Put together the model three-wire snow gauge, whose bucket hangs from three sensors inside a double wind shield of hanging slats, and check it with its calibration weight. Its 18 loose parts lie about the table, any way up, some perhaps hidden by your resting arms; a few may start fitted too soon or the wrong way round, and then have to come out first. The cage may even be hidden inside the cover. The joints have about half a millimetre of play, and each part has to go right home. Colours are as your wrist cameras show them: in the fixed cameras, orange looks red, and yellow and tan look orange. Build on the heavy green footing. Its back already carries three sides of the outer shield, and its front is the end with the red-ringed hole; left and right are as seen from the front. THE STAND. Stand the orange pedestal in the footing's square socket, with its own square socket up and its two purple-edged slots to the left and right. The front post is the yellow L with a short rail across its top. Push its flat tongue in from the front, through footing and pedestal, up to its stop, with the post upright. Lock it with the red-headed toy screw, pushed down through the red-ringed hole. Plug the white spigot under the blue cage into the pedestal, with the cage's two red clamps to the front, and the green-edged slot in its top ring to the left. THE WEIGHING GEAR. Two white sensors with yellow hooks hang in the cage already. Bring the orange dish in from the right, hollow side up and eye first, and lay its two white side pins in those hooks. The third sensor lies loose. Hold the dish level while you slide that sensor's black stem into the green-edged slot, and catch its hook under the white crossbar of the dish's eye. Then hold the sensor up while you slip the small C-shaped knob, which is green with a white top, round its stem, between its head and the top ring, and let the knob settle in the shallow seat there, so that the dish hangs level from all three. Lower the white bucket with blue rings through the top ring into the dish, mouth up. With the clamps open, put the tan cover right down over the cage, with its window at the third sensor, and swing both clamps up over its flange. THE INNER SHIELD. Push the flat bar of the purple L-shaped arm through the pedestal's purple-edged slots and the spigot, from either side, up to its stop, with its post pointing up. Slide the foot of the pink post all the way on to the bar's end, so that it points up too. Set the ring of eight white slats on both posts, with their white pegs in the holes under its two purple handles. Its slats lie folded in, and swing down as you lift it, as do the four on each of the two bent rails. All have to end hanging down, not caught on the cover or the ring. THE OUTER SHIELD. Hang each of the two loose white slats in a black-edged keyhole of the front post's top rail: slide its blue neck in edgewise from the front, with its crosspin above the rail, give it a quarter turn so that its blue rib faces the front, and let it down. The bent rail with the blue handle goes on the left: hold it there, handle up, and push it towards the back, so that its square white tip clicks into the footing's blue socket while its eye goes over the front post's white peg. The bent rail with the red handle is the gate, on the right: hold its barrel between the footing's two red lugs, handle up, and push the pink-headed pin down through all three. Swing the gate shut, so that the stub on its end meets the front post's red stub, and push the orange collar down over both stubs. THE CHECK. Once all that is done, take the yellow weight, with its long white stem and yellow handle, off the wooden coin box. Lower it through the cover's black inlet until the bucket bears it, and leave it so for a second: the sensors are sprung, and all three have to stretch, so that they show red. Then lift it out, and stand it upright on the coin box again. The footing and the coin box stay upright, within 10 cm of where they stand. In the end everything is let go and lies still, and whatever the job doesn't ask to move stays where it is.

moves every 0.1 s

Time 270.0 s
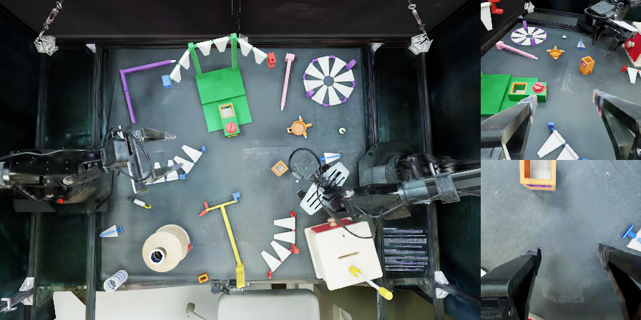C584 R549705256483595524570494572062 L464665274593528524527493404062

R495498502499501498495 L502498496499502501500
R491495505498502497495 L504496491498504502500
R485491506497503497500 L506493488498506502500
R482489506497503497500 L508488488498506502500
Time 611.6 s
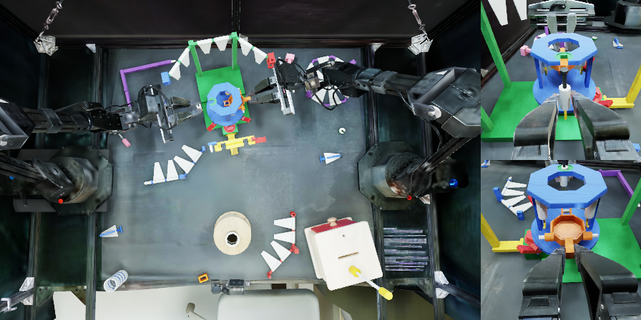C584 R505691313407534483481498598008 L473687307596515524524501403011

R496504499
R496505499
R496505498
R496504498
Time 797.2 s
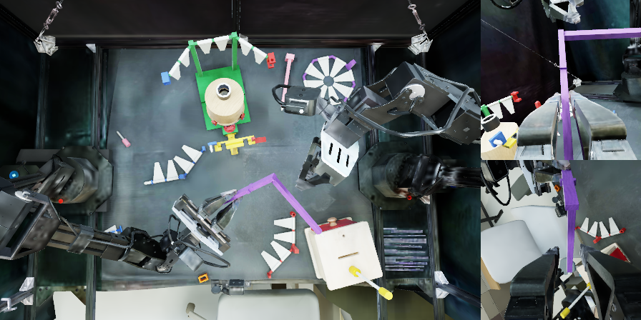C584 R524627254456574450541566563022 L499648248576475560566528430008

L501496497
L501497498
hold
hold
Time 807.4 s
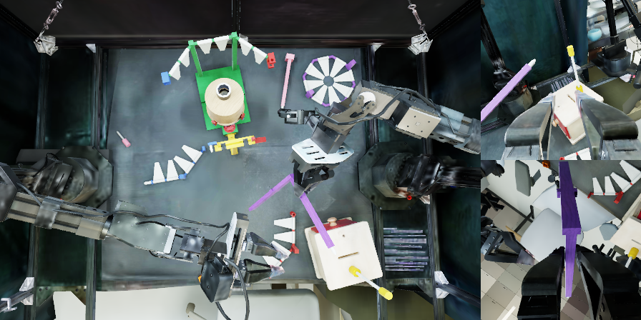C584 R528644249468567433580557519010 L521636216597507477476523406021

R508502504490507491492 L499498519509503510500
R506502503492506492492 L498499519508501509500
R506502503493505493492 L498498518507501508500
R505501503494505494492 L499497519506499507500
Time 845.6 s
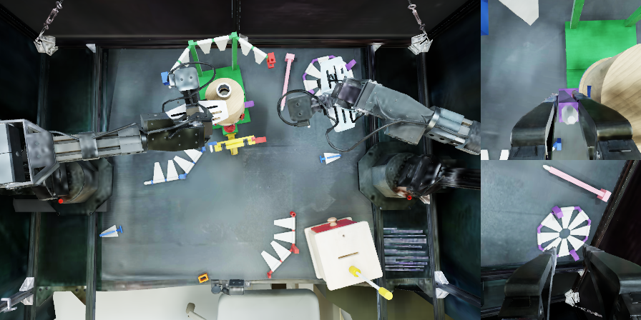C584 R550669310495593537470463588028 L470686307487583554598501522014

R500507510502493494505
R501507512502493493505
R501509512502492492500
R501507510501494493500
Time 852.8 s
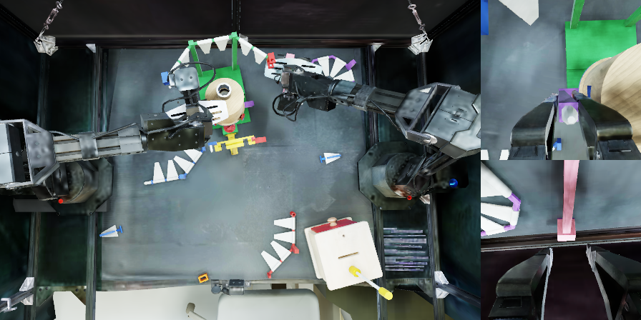C584 R540704347507581559401500512037 L470686307487583554598501522014

R503511507500501500500
R503514507
R502516506
R501514505
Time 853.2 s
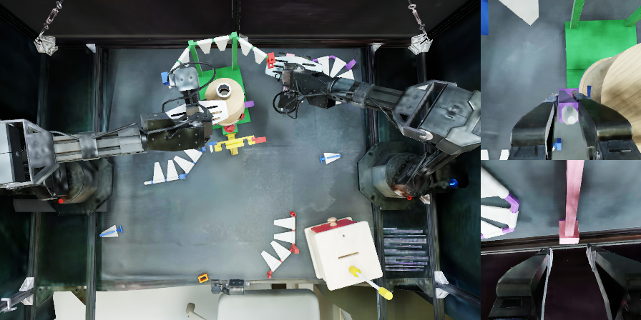C584 R541707350508580559401500513037 L470686307487583554598501522014

R501513505
R500510504
R500510504
R499509504
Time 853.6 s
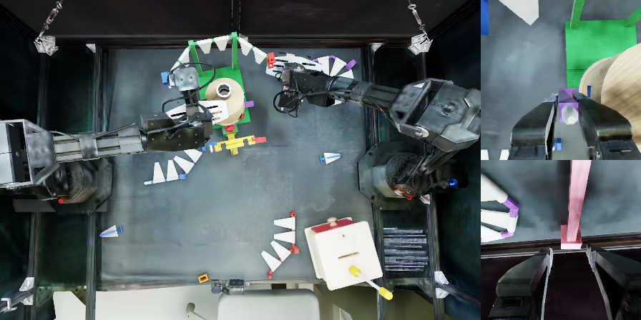C584 R541709351508580559401500513037 L470686307487583554598501522014

R499510504
R498508504
R499508504
R499509504
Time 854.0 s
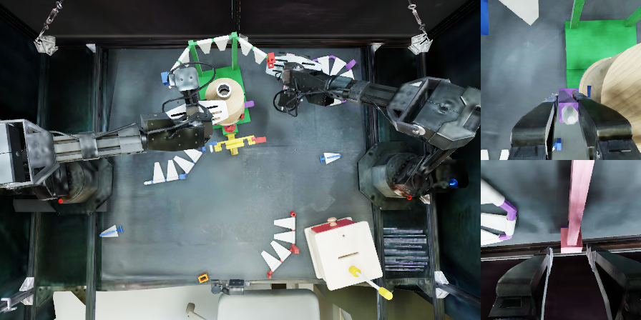C584 R541710352508580559401500513037 L470686307487583554598501522014

R499508503
R499508504
R498508504
R498508504
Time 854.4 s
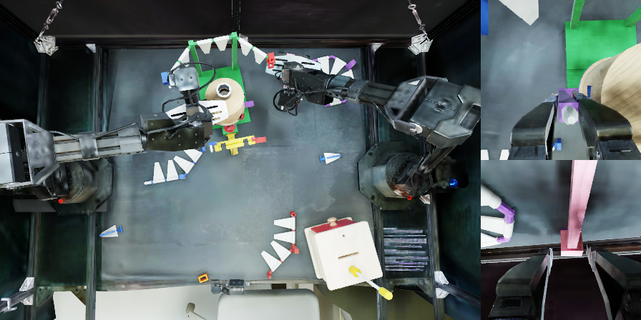C584 R541712353508580559401500513037 L470686307487583554598501522014

R499508504
R499508504
R499509503
R499509503
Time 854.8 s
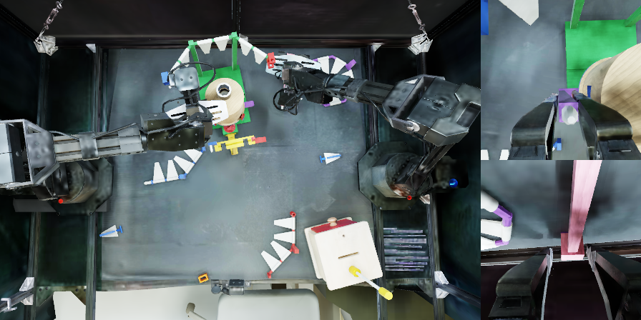C584 R542713354508580559401500513037 L470686307487583554598501522014

R499507503
R499505502
R499505501
R499505501
R498505501
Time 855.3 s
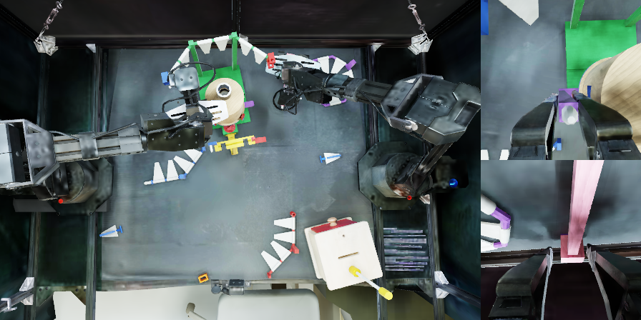C584 R541714354508581559401500513037 L470686307487583554598501522014

R499503501
R499502500
hold
hold
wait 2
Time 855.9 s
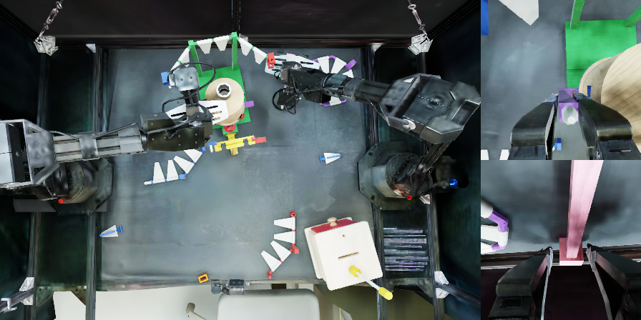C584 R541714354508581559401500513037 L470686307487583554598501522014

R500501500500500500463
R500500500500500501463
R500500500500500501477
R500499500500501501478
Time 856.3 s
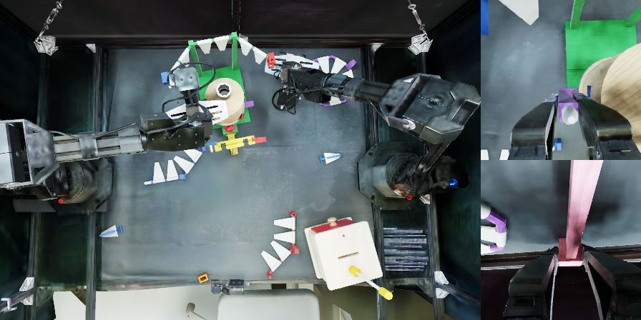C584 R541715354507581559401500513024 L470686307487583554598501522014

R501499500500501500478
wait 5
R500485500
R500469500
R495464505503502508490
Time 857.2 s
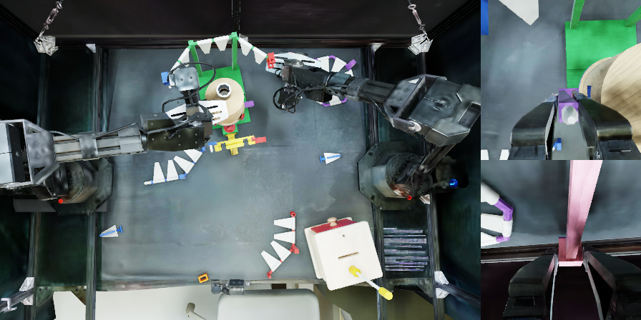C584 R541710354508581558401500514023 L470686307487583554598501522014

R491469509505504516490
R489482510505505520490
R490492508503505521490
R489498505502504522490
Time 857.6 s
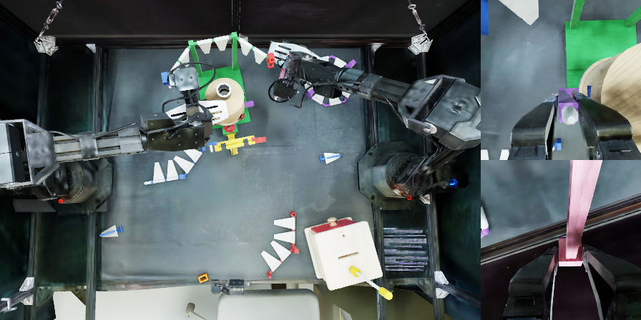C584 R537705357493579561406475522023 L470686307487583554598501522014

R489499502501503522490
R488499499499503522490
R489499497498503521490
R489499495496503521490
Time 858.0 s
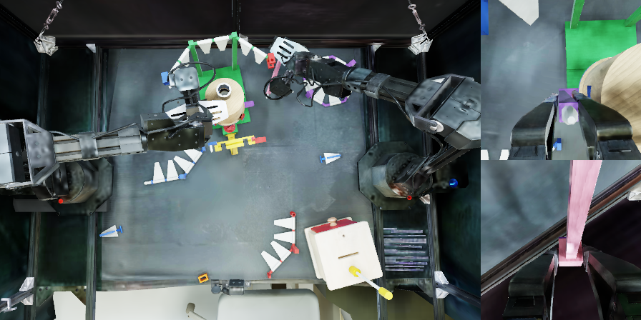C584 R533705358476576561417451528023 L470686307487583554598501522014

R488498493495502521490
R489499491494502521490
R489499488493502521490
R489500485491502521490
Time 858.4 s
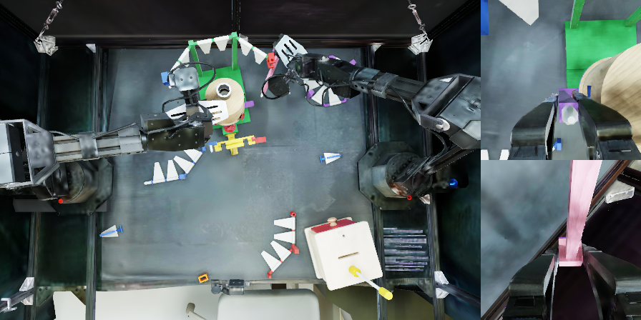C584 R528705355460572556434434537023 L470686307487583554598501522014

R490500483489501520490
R492499482489501518490
R493499481488501517490
R495499484491501513490
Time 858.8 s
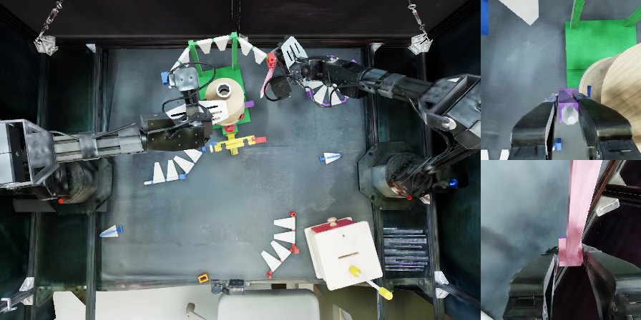C584 R525705349446569548450428548023 L470686307487583554598501522014

R495499484490501512490
R496500483489501512490
R496500483489501511490
R497499482489500510490
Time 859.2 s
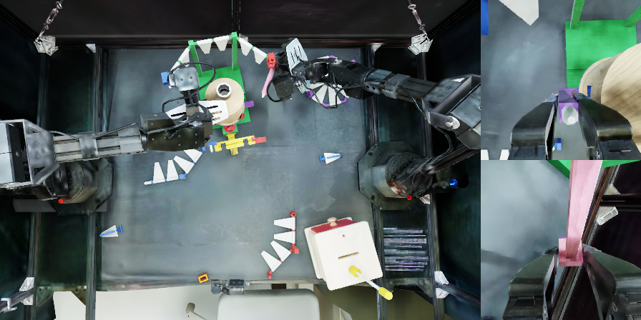C584 R524704345438567540460429558023 L470686307487583554598501522014

R497499480488500510490
R498499480488500510490
R499499480488500509490
R499499479487500508490
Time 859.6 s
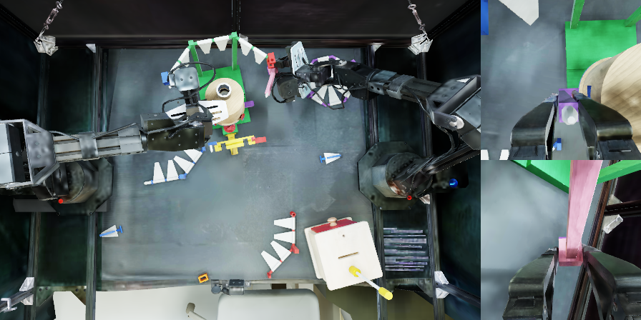C584 R523704339431565531469434568023 L470686307487583554598501522014

R499499479487500508490
R499499484491500506490
R500500484491500506490
R500500482489500506490
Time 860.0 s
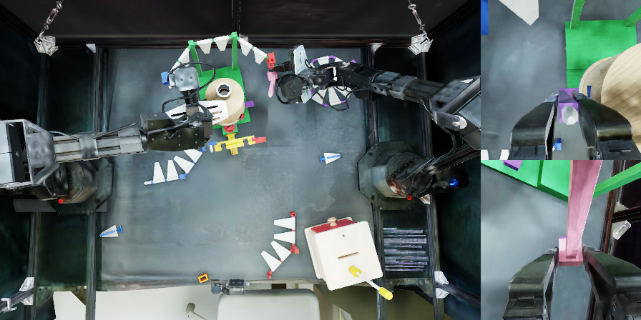C584 R523703334426563524473440576023 L470686307487583554598501522014

R500498480487500507490
R501498484490500505490
R501498483490500505490
R502499480488500505490
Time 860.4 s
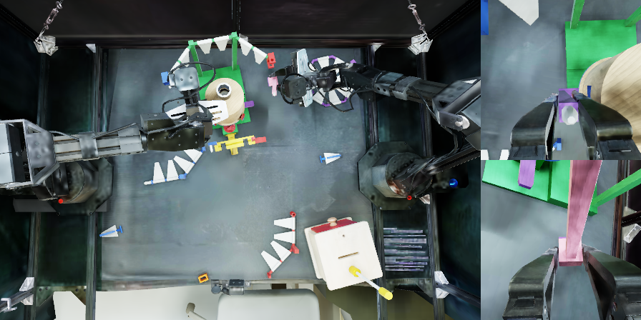C584 R523702330423562518477448582023 L470686307487583554598501522014

R502499479487500506490
R501499482489499505490
R502498482489500504490
R502498480488500504490
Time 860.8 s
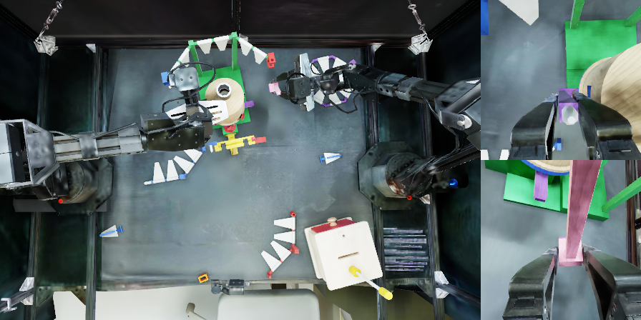C584 R523701324420559509480459589023 L470686307487583554598501522014

R503498478487499504490
R503498481488499504490
R503497481488499504490
R503498480487500503490
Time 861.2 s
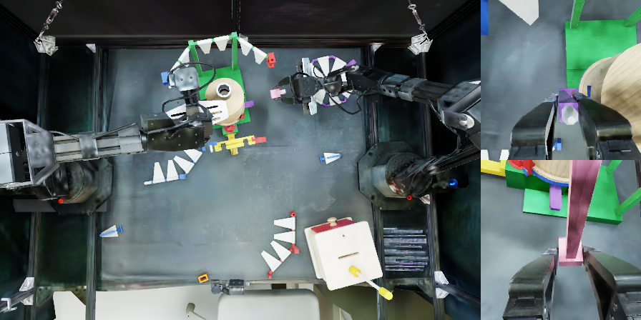C584 R524700319417556501481471594023 L470686307487583554598501522014

R503497478486499503490
R503498482488499503490
R499499482487499503490
R497501481484499503490
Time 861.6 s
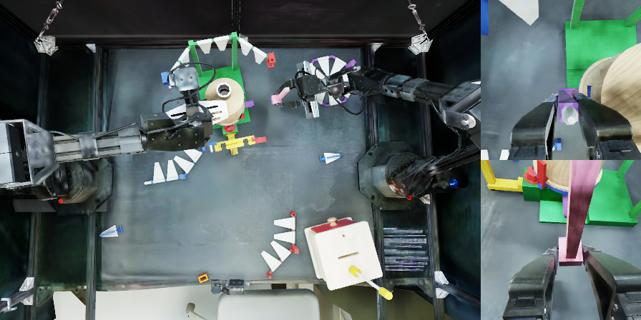C584 R524699314416553492482485597023 L470686307487583554598501522014

R496503482484499502490
R494506490489499502490
R491507497495499501490
R489507500497499501490
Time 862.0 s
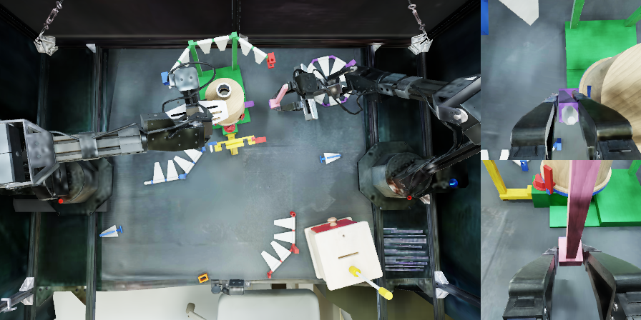C584 R523700312415551487482495598023 L470686307487583554598501522014

R489506500
R489506499
R489506498
R489506498
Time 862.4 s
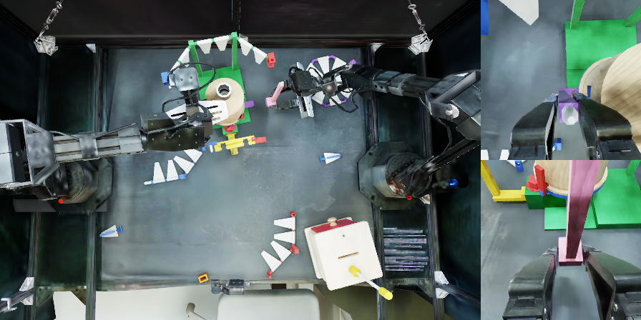C584 R521701313415551487482495598023 L470686307487583554598501522014

R490506498498499500490
R491504497
R492504497
R492504497
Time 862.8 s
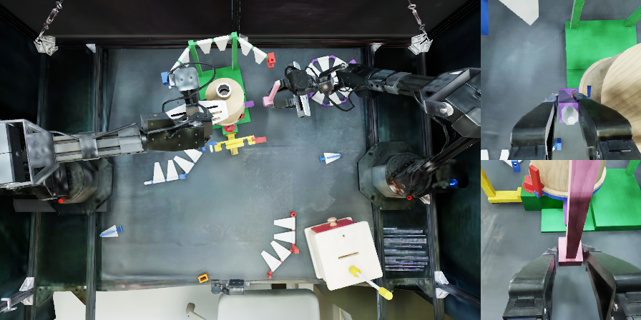C584 R519702314415551487482496598023 L470686307487583554598501522014

R492504497
R492504496
R492504496
R493504496497499501490
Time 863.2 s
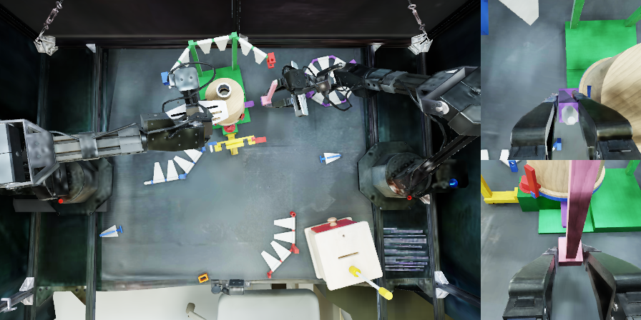C584 R517703315415551487482496598023 L470686307487583554598501522014

R493504496
R493503496
R493503497
R492503496
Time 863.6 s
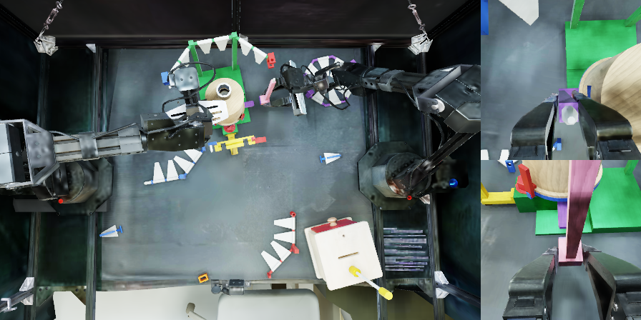C584 R517704316415551486482497598023 L470686307487583554598501522014

R492504495
R493503495
R495502495
R496502495
